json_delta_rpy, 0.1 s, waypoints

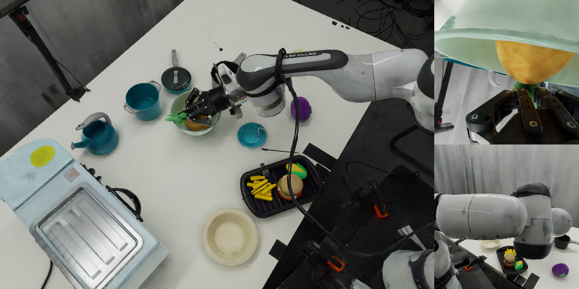R 742 155 105, 39 84 -39, -92 33 -22, 12. Camera 287 389 890, 35 -29 -89, -64 -77 0

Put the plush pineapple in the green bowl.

{"arm": {"position": {"x": -1.1, "y": 1.1, "z": 0.8}, "rotation": {"roll": -0.1, "pitch": -0.1, "yaw": 0.1}, "grip": 0.70}}
